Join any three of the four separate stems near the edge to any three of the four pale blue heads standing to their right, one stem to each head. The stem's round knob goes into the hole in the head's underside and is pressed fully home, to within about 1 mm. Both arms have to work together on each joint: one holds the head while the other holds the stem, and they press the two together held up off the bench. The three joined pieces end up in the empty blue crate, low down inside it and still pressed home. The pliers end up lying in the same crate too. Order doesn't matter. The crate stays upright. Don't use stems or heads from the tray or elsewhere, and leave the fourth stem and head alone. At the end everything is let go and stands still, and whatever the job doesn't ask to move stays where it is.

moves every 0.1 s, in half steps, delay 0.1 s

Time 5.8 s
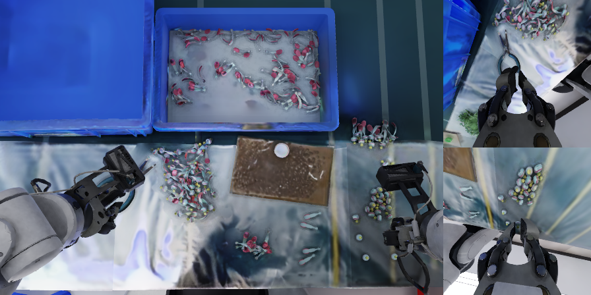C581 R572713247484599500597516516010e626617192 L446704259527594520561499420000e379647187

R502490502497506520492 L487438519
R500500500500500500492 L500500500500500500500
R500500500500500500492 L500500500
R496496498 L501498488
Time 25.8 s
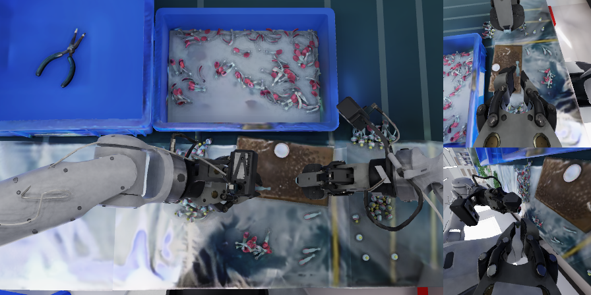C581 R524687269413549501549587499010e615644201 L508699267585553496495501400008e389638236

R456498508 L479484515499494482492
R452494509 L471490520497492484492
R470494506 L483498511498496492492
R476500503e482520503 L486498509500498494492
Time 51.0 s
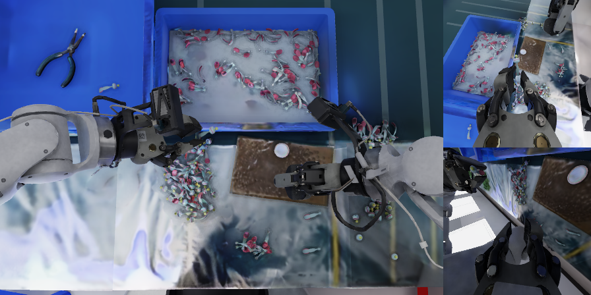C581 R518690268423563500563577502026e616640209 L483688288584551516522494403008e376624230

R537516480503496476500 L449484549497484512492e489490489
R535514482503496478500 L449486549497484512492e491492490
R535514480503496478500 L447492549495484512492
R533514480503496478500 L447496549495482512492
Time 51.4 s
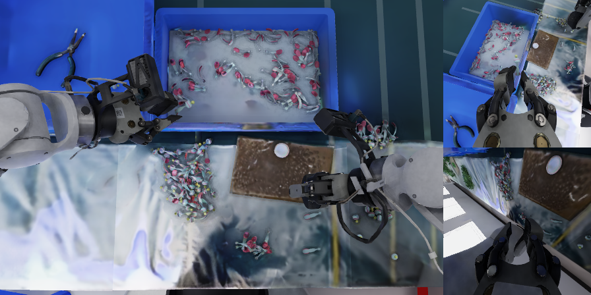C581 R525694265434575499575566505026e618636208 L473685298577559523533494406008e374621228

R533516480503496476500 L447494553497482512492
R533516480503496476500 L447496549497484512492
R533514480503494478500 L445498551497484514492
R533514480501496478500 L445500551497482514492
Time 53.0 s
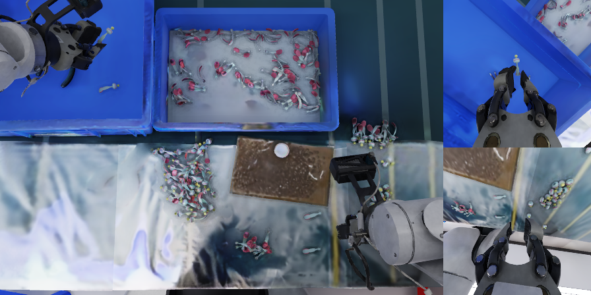C581 R553708250493600501598507516026e621629208 L436699332544581539567500426008e381623237

R517516487500500494500 L496548500
R515518489500500496500 L496544496e514526499
R518520491 L498542502e516528501
R517522489 L498548500
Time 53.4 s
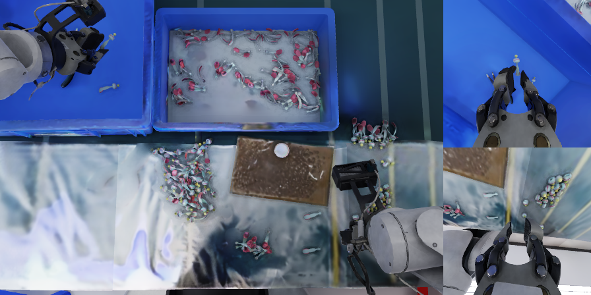C581 R556711248497600502598502517026e622629207 L435708332543581539567500426008e385627239

R512514491 L500528500
R510512493 L498524498
R510512493 L500526498
R510514493 L500528498
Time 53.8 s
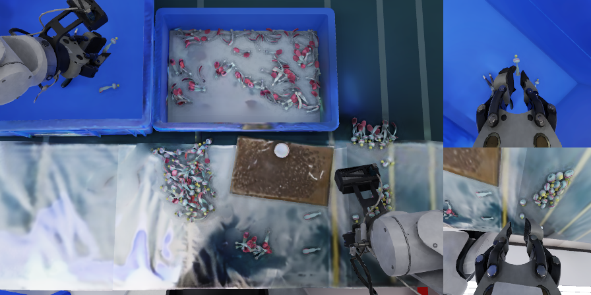C581 R558714246498600502598502518026e622628206 L435714333544581539568500426008e387630240

R508512494 L500522498
R508508496 L500518498
R508508496 L500516498
R506508498 L500516498
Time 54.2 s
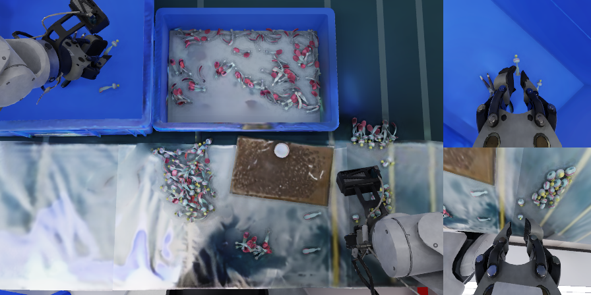C581 R560716246498600502598502518026e622627205 L434717333543581539568499426008e389632240

R506508496 L500516498
R506506496 L500516496
R504504496 L502510496
R502504498 L502506496
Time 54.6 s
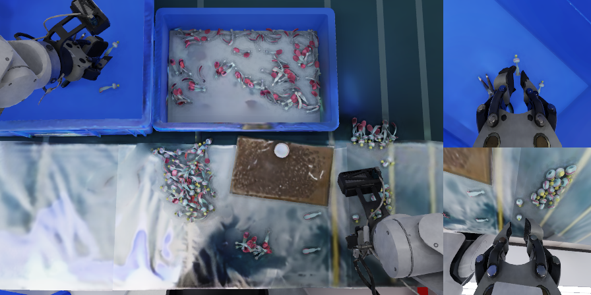C581 R560717245498600502598502517026e622627205 L434720333543581539568499426008e390633241

L502504498
L502504498
L502504496
L502504498
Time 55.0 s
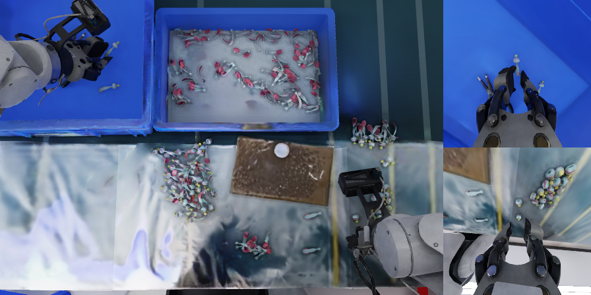C581 R561717245498600502598502517026e622627205 L434720333544581539568499426008e390633241

L500502498
hold
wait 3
R500508500 L500500500500498502514
R500518500 L500500500500498502513
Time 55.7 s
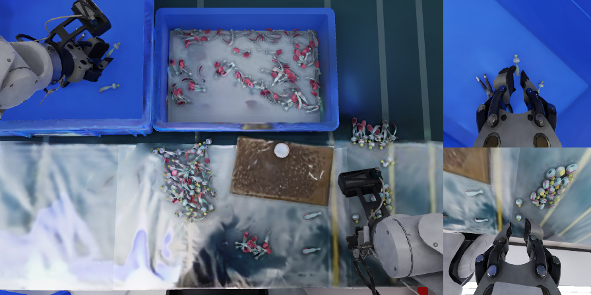C581 R561717245498600501598502517026e622627205 L434720333544581539567499426008e390633241

R500526498 L500500498500500500511
R500526498
R500520498 L502470498
R500512500 L508440496500502502500
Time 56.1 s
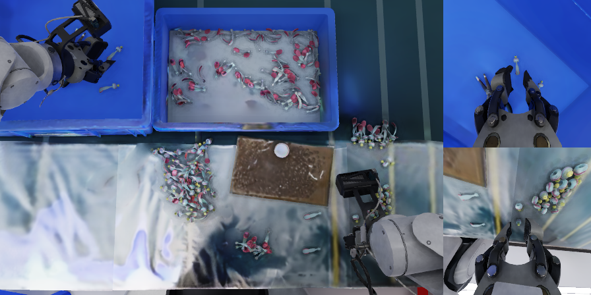C581 R561722245498600502598502517026e622629205 L434720332543582539568499426020e389632240

R500506500 L508442502
L508440504
L508434496498502502500
R500502500 L512418499
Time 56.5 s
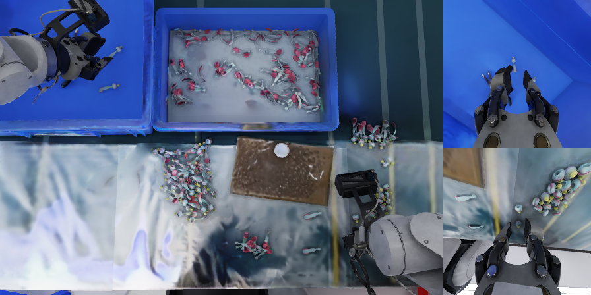C581 R561723245498600501598502517026e621630205 L436710331543582537567499425020e385628239

L510440501
R500502500500500500475 L510444497502502502500
R500500500500500500475 L512436491
R500500500500500500485 L518418495502504502500e487486491
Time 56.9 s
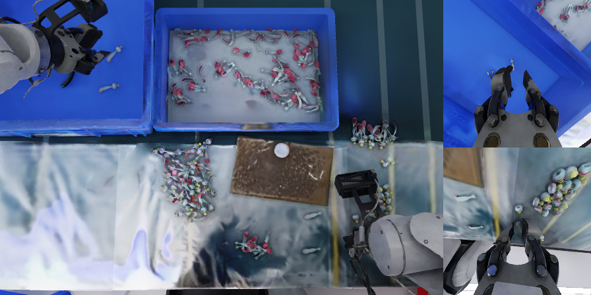C581 R561724245498600501598502517013e621630205 L437698330542583536566500425020e382624237

R500500500500500500492e498510494 L512444497e494496494
R500500500500500500492e498510492 L525456487500504500500
R498500500500500500492 L536458470496506504500
L533462480500506502500
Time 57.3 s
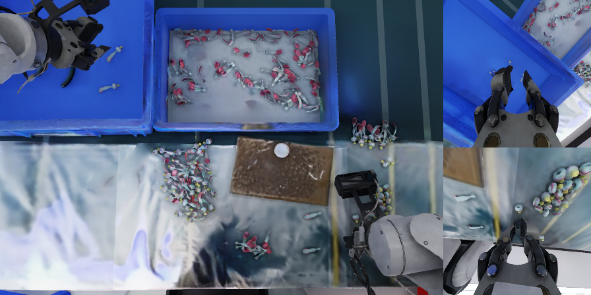C581 R561724245498600501598502518010e621631204 L441687327541584534564500423020e380622236

L537474478500506502500
L544486465496506506500
L562492456496510506500
L566498454498512504500
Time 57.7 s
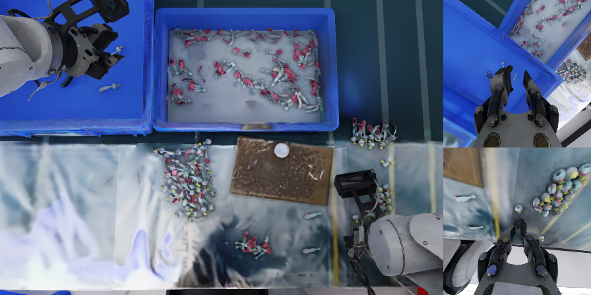C581 R561724245498600501598502518010e621631204 L449683321540586532561501420020e380621237

R502472500498502502492 L561504452498510506500
R502446502498502504492 L562504454496510506500
R515440513501502518492 L563506452496510506500e519522511
R523450519500504530492 L562506454498510506500e521524511
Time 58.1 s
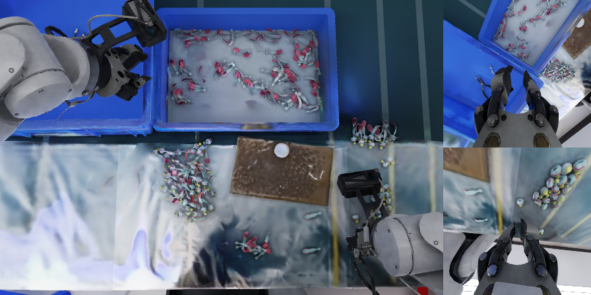C581 R560719244496600500598504517010e622629203 L459684313539588528556502417020e382622239

R541464520498508532492 L563508452496510504500
R543474520498508532492 L561508452496510504500
R545478518498510530492 L559512453496508504500
R541480516496508530492 L559514453498508504500
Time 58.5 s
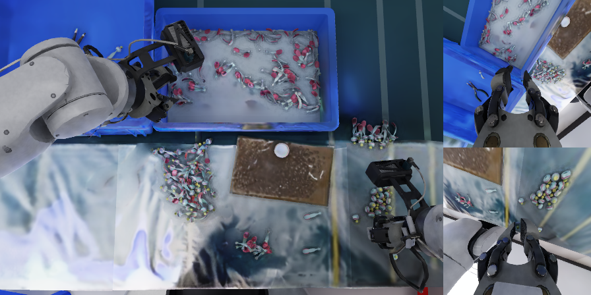C581 R563710248466594499593534514010e626610198 L472686304536590523550502414020e387626242

R539480516496508532492 L559518453498508504500
R539482516496508532492 L559520451496508504500
R539482516496508532492 L557520451496508504500
R535482516496508534492 L557520451496508504500
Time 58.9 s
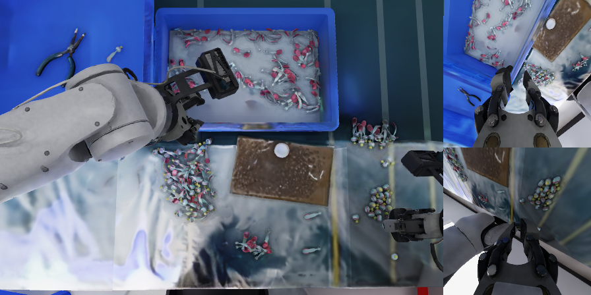C581 R568705251443582498582557509010e627603197 L483689295534592520546502411020e392629245

R533484516496508534492 L557522451498508504500
R531484516496508534492 L557522451498508504500
R529484516496508534492 L557524451496508504500
R527484517496508534492 L555522453496508504500
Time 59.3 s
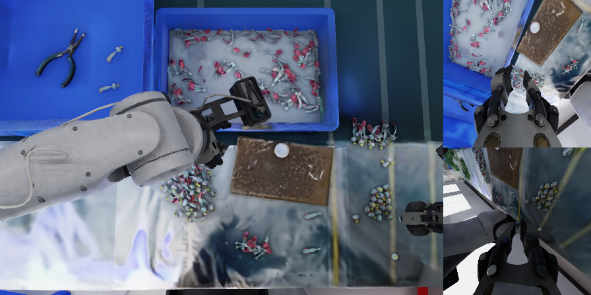C581 R573700255423564499564577504010e627606197 L494694286532593517542502409020e400632248

R521488513496506528492 L555522453496508506500
R517494509497504520492 L555522453498508506500
R508498506501502510492 L555522453498508504500
R504500504 L553524451496506504500
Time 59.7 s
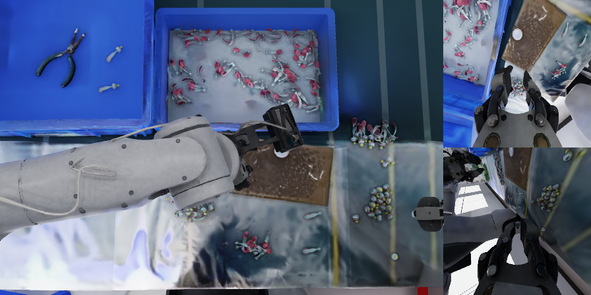C581 R576697256413550501550587500010e626612199 L505698277530595514537502407020e410635251

L555524453496506504500e553500517
L555522451496508504500e555498517
L554520457498508504500
L556522455498506504500
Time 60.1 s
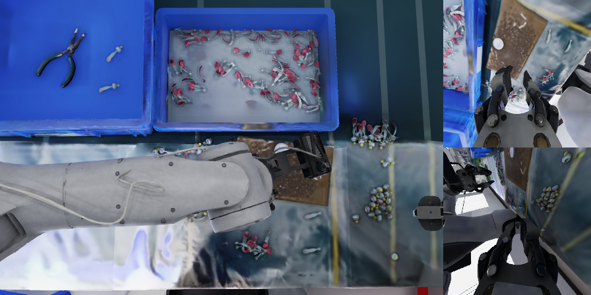C581 R577697257413549501549587500010e626613199 L515703268528596510533500406020e420637254

L556526455498506504500
L554526455498506504500
L532516472e538492508
L529518476498504502500e534490506
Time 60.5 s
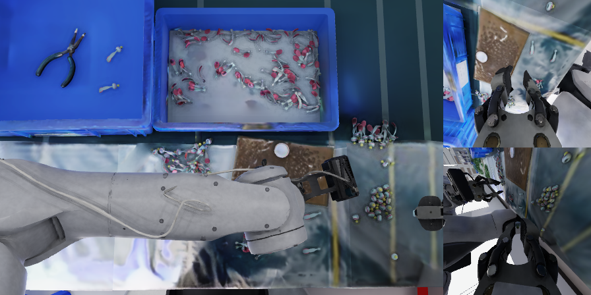C581 R577697257413549501549587500010e626613199 L525708260525596508530500404020e431639254

L529520486
L533520478
L519512485
L517512489
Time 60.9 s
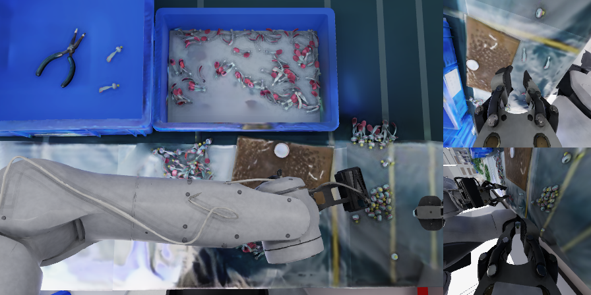C581 R577697257413549501549587500010e626613199 L531711256525597507528500404020e437639254

L518516493
L518516491e522496501
L514512493e518494503
L510508499
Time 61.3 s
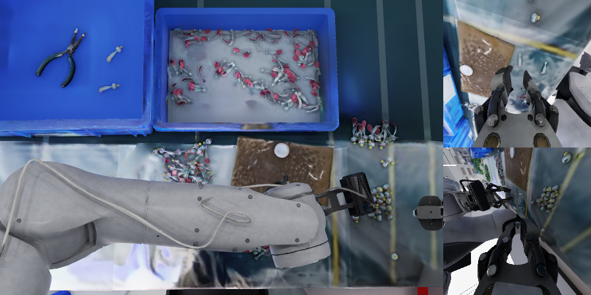C581 R577697257413549501549587500010e626613199 L533715255525597507528499404020e440640253

L508506498
L510506495
L510508493
L510508495
